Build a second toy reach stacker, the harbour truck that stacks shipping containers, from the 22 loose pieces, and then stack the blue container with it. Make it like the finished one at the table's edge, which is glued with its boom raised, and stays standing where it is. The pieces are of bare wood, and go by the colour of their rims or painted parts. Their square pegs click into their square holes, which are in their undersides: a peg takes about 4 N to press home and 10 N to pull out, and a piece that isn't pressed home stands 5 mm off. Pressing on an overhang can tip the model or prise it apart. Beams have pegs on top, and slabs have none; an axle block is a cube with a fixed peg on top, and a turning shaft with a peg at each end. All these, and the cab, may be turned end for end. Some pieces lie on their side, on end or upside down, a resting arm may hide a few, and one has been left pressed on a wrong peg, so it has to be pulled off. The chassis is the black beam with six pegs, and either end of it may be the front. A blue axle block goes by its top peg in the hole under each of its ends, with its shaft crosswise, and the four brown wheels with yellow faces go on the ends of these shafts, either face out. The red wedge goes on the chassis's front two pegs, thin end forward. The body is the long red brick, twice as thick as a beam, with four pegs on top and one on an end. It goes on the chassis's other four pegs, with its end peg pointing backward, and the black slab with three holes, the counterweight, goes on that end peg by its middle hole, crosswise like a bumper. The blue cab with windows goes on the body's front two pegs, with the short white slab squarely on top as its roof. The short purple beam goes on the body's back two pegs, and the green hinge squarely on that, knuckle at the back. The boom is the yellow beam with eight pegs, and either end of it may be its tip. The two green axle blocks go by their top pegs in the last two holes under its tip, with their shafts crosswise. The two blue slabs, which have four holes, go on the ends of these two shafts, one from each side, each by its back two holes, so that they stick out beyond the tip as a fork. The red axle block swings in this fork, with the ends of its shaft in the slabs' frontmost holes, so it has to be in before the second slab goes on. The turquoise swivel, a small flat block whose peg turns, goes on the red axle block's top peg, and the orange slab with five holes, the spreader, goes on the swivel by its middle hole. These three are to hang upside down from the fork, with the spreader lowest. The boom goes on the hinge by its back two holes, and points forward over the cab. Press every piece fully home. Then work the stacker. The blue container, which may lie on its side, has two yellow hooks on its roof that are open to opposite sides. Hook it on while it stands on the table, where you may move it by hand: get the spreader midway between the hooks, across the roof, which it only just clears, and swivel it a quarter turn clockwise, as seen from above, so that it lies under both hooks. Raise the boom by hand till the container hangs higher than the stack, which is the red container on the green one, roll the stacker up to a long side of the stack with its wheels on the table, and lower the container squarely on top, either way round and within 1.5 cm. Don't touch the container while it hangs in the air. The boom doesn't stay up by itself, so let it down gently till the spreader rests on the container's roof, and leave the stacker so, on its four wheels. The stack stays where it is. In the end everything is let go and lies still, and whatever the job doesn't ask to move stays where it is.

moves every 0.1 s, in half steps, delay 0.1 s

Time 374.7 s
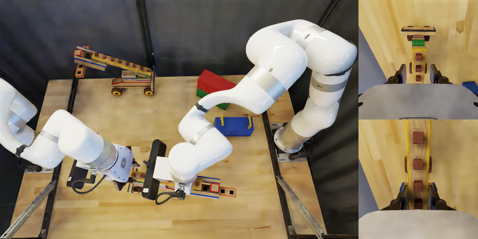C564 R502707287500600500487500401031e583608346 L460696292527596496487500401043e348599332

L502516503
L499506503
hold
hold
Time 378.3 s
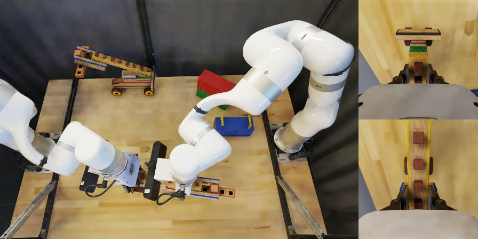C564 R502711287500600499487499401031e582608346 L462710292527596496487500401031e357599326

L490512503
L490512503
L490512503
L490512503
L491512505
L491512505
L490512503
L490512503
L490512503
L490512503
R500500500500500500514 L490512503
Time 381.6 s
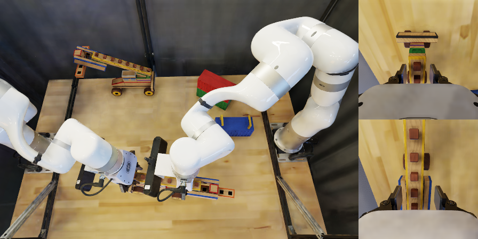C564 R504704290502600498488499401063e589606344 L458706293524597498488501401042e353599329

R571486584501494495509 L408476499501500513500
R584500602507496491500 L389492496501502518500
R585500603509496492500 L385496498500502516500
R579500614505500492500 L385500498500502516500
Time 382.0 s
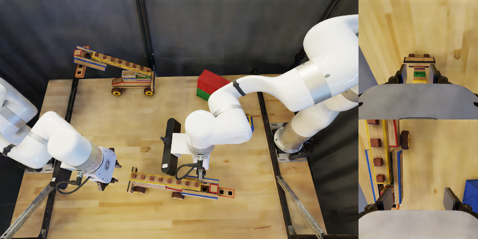C564 R519701306509600498494498400081e611601331 L438702294513599499488501401042e340599337

R577498615505502492500 L388500499501502518500
R580498611504500491500 L418498500501502513500
R581498605501498490500 L448498498500502507500
R580500604499500491500 L476498498
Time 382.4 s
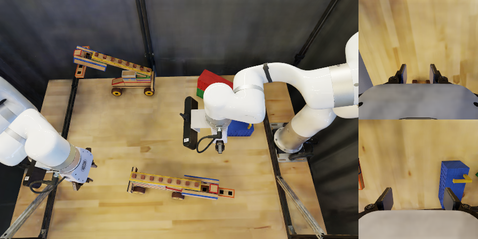C564 R536701329516599500498501400081e627604320 L418703294501600500488500401042e330602345

R581504601499500491500 L495498499
R571532588499500491500
R561558575499500491500
R551576551499498491500
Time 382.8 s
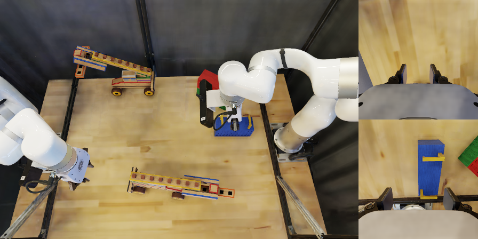C564 R551705349522598501500501400081e633605318 L416703294500600500487500401042e329603346

R536584532498500492500
R523562514499500494500
R513538499
R503514498
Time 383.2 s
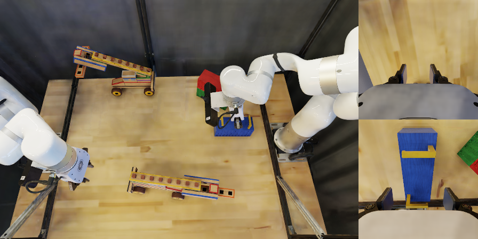C564 R557718355525597501500501400081e628603321 L416703294500600500487500401042e329603347

R503504498
hold
hold
R500520500
R500538500499498498500
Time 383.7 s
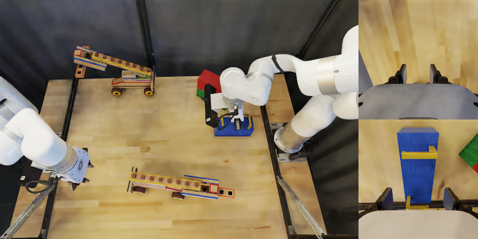C564 R557720355525597501501501400081e627603322 L416703294500600500487500401042e329603347

R508556498
R505564497
R509560495
R509554495
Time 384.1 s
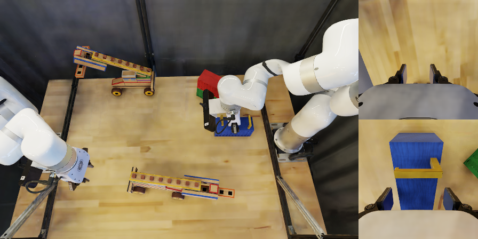C564 R557731356525597501501501400081e619601329 L416703294500600500487500401042e329603347

R507538496
R507524496
R502512499500500500471
R503504498500500500471
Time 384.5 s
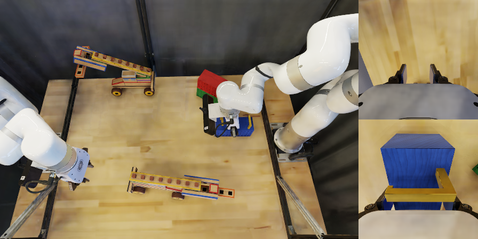C564 R557738355526597501501500400081e613600334 L416703294500600500487500401042e329603347

R502500499500500500479
R500500500500500500489
R500500500500500500489
R500500500500500500489
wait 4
R500492500
R500482500
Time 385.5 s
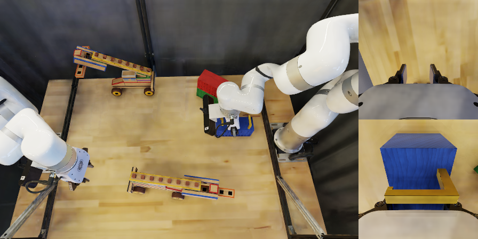C564 R558738355526596501501500400064e613600334 L416703294500600500487500401042e329603347

R482464506501506502490
R467450510501512502490
R424460522502528503490
R392476529500542504490
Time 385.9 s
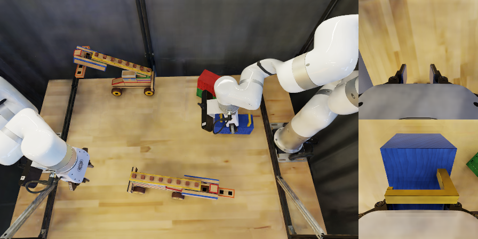C564 R556732355527596499497500400064e616600331 L416703294500600500487500401042e329603347

R379488528497544502490
R373492529498548501490
R387504525497542502490
R402514523497534502490
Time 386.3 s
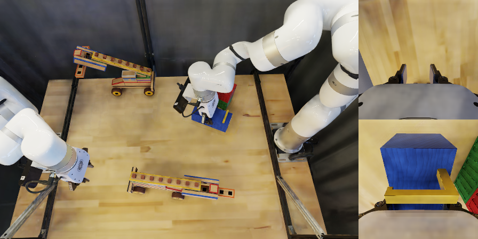C564 R529728363524597491459502409064e599603350 L416703294500600500487500401042e329603347

R444532515497520499490
R474546506497508499490
R496536500
R500518500
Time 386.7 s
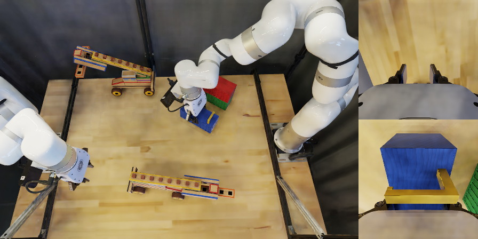C564 R519735365522596486447501415064e589608361 L416703294500600500487500401042e329603347

R499506503
hold
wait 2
R500504500
R500506500
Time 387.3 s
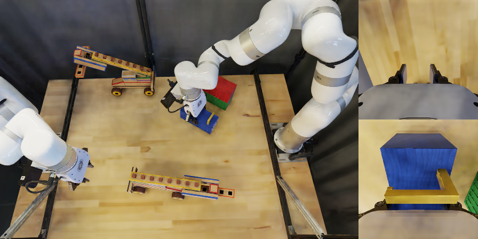C564 R519736365523596486447500415064e588609362 L416703294500600500487500401042e329603347

R502506499
R502506499
R502508499
R502506499
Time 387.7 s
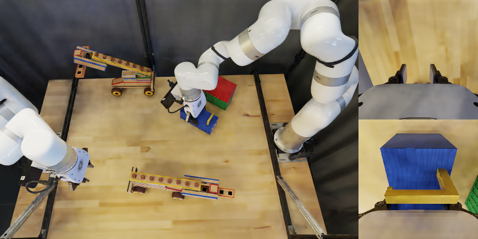C564 R519738365522596486447500415064e587609363 L416703294500600500487500401042e329603347

R502504499
R500506500
R500506500
hold
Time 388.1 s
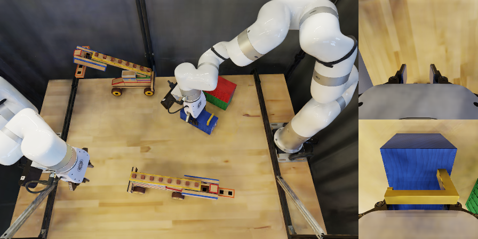C564 R519738365522596486447500415064e587609363 L416703294500600500487500401042e329603346

R500500500
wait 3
R500500500500500500518 L522498498
R500502500500500500518 L543498498
R500502500500500500514 L581496496
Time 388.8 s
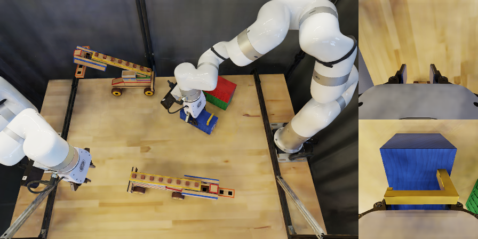C564 R519739365522596486447500415072e587609363 L419702294500600500487500401042e332602344

L611494495
R500490500 L627492494
R500482500 L630494495
R497456499 L630494495
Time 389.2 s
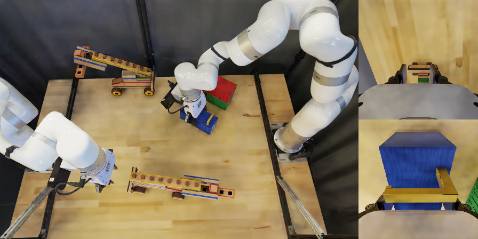C564 R519738365523596486447500415080e588609362 L441700292500600499486499401042e349599332

R497434499 L631494497
R500420504504500507500 L632494498
R511416503506500510500 L631496497
R543424505515500521500 L603512497
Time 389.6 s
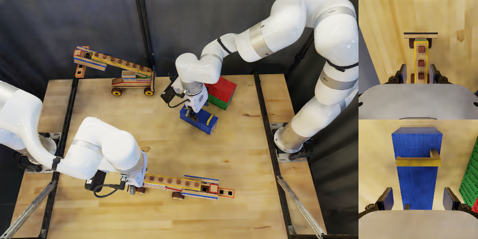C564 R520724365521597486446500416080e596605354 L468698290500600499486499401042e368602318

R564432506523498531500 L578528498
R570454507520500523500 L537532499
R552472509517502518500 L512528500
R527488507510502508500 L500516500
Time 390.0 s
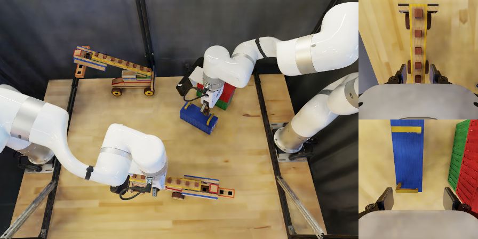C564 R530712366503600498447500415080e616600331 L481702290500600500487500401042e380608312

R511496503 L498508504
hold
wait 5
L500516500
L500532500
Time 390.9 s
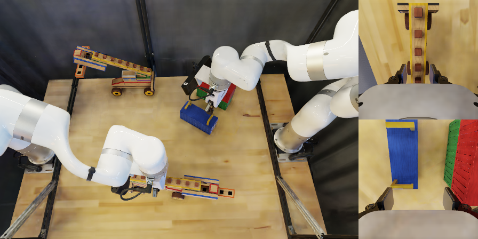C564 R533711366501600501447501415080e621601326 L481704290500600500487500401042e380608311

L496550500
L497558499
L496556500
L496550500
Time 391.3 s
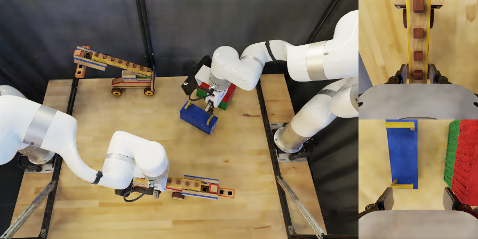C564 R533711366501600501447501415080e621601326 L481712290501600500487500401042e382610310

L496534500
L496522500
L500510500500500500477
L498506501500500500477
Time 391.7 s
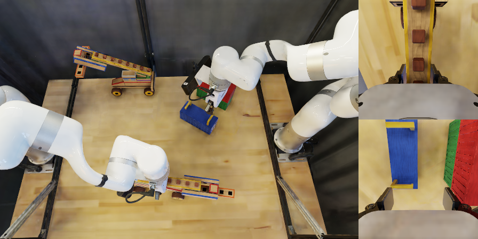C564 R533711366501600501447501415080e621601326 L481720290500600500487500401039e384611309

L500502500500500500484
L498502501500500500488
L498502501500500500488
L498502501500500500488
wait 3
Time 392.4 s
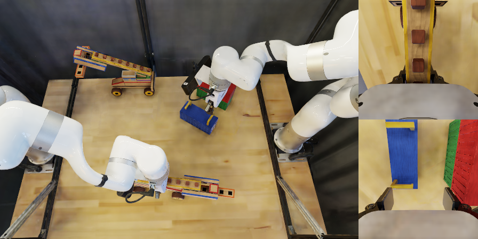C564 R533711366501600501447501415080e621602325 L481720290501600500487500401031e384611309

hold
R513478502 L500496500
R527458503 L500490500
R546420507 L502466503500498500490
R564394506 L505442504500496500490
R546408510503502505500 L520440530500472496490
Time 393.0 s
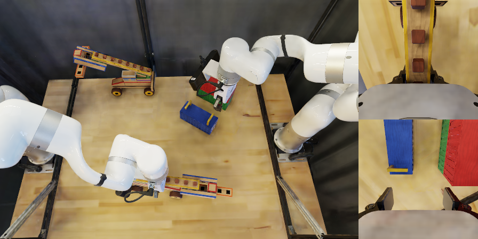C564 R542700366503600499448501415080e629605319 L479717290498600501488500401031e384611310

R528434509501502506500 L527452554500450496490
R516468504 L531474587501432497490
R500488504 L539486598500418496490
L537496606501416497490
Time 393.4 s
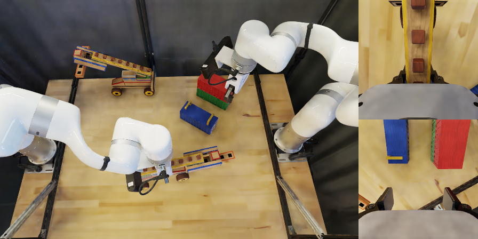C564 R548689367500600500447500415080e638609312 L484710303500600500531500405031e383610313

L535496605501416497490
L531506587501430497490
L527518572502446499490
L516532539502470499490
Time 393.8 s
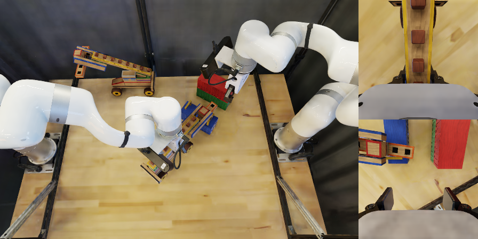C564 R548689367500600500447500415080e638609312 L490711323500600500579500438031e388612314

L508540518502490499490
L501530502
L502514499
L504500500
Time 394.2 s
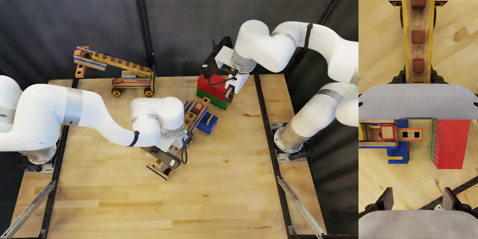C564 R547689367500600500447500415080e638609312 L491718327500600501584501446031e392615314

L504496500
L504494500
L504494500
L504494500
L503496501
hold
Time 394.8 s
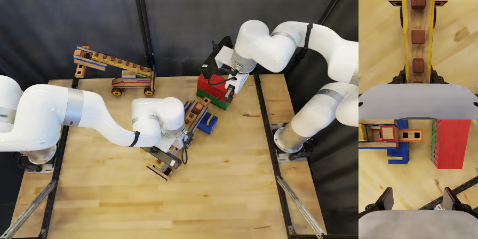C564 R547689367500600500447500415080e638609312 L492718327500600501584501446031e392615314

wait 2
L502502499
L502504499
L500506500
L497506499
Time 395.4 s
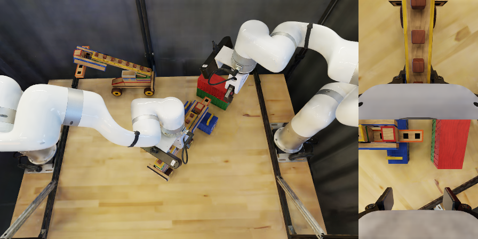C564 R547689367500600500447500415080e638609312 L492718327501600501584500446031e392615314

L497508499
L499508498
L500506500
L498506501
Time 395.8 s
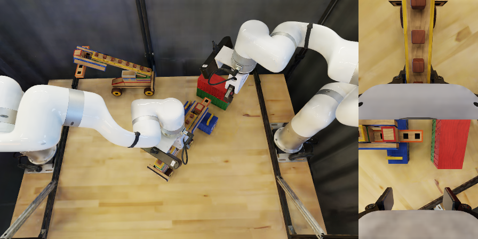C564 R547689367500600500447500415080e638609312 L492719327500600501584500446031e392616314

L500508500
L499508498
L497506499
L496506498
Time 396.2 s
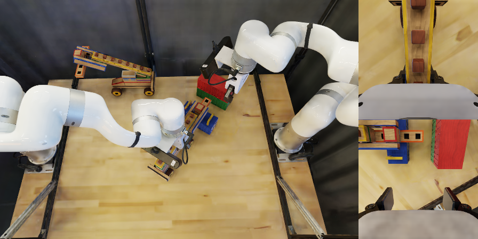C564 R547689367500600500447500415080e638609312 L492720327501600501584500446031e393616314

L496506498
L496506498
L496506498
L497504499
L500500500
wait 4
R494508506500484500460
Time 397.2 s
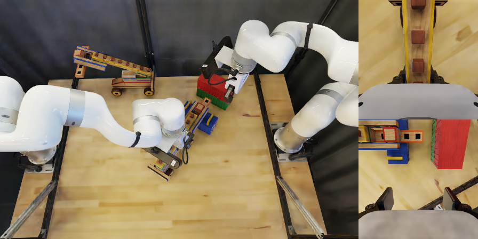C564 R547689367500600500447500415080e637609313 L492720327501600501584500446031e393616314

R487518513500466500460
R476536522499440498470 L499500498
R468548528499418498489
R466554529496414498500 L499500498500500500518
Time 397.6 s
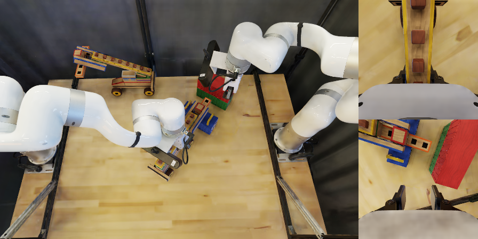C564 R543693371500600502483502401042e634606319 L492720327501600501584500446031e393616314

R466556532496414498500 L498500497500500500518
R464556533498414497500 L499500498500500500514
R464556533499412498500
R467558531497420499500 L500490500
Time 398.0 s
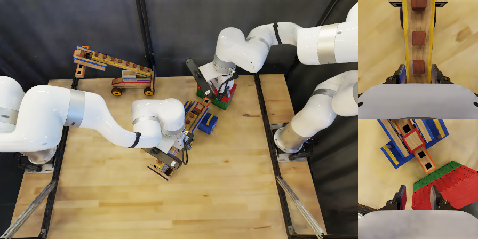C564 R534704378500600501552501415041e624601333 L492720327500600501584500446048e393616314

R473560530498430497500 L500480500
R483564519498456497500 L502452499
R493566509499482498500 L500430500
R503550501499494498500 L482430497
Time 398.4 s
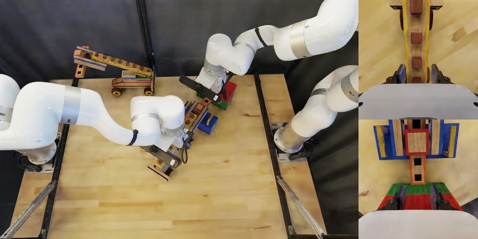C564 R528716383499600501584501445041e613600342 L491714327499600501584501446048e390614315

R505534497 L459442497
R503516501 L415468495
R504506500 L387486497
L367498495
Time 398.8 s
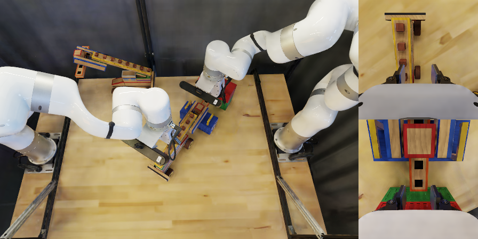C564 R529722383500600500585500447041e609600344 L479704326501600502584500446048e377606319

L366500494
L367500491
L367498488
L367498488
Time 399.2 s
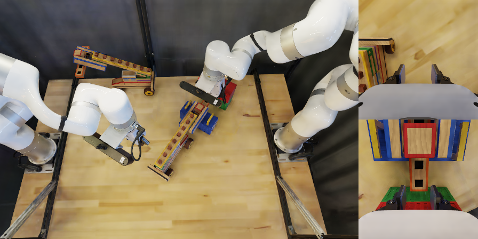C564 R529722383500600500584500446041e609600344 L452704325500600502585501447048e353599332

L369498487
L375498489
L377498489
L409498491
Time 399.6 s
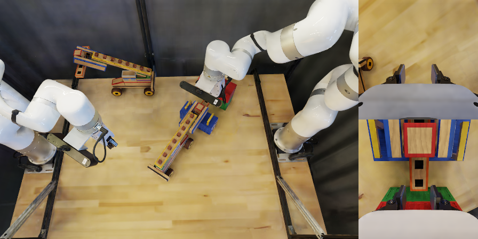C564 R529722383500600500584500446041e609600344 L425704324500600502585501447048e328603345

L442498493
L473498497
L493498497
L500500500
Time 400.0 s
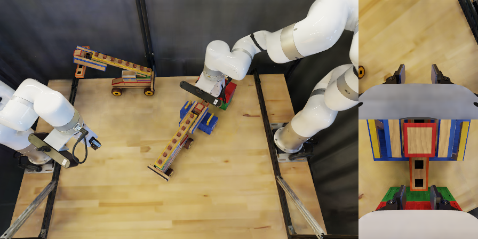C564 R529722383500600500584500446041e609600344 L414704323500600501584500446048e315609350

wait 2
R501504502
R499508503
R500518500
R500526500
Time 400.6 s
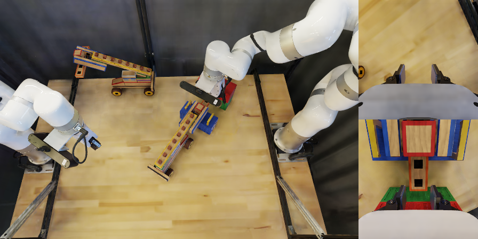C564 R529723384500600501584500446041e609600345 L414704323500600501584500446048e315609350

R505524497499504498500
R509518495499508498500
R516510488500524500500
R523506480500542500500
